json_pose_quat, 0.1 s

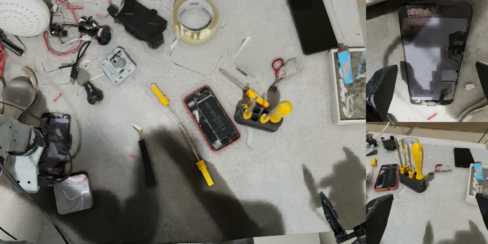R 163 -279 156, 89 37 -27, 38 -92 -2, 82. L 239 293 26, 1 0 -100, 5 100 0, 77. Camera 153 5 832, 18 0 -98, 1 -100 0
{"right": {"position": [0.163, -0.279, 0.156], "rotation": [0.124, -0.782, -0.149, -0.593], "gripper": 0.082}, "left": {"position": [0.239, 0.293, 0.026], "rotation": [0.003, 0.027, 1.000, 0.001], "gripper": 0.077}}

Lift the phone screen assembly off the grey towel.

{"right": {"rotation": [0.123, -0.782, -0.150, -0.593]}, "left": {"position": [0.239, 0.293, 0.021], "rotation": [0.003, 0.028, 1.000, -0.001], "gripper": 0.078}}
